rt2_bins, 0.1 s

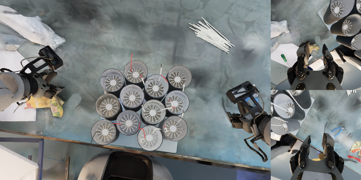R 366 -303 227, 35 25 -90, 57 -82 0, 40. L 365 299 228, 34 -25 -91, -60 -80 0, 40. Camera 239 7 928, 21 3 -98, 16 -99 0

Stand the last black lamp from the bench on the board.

1 128 128 128 128 128 128 169 128 128 128 128 128 128 170
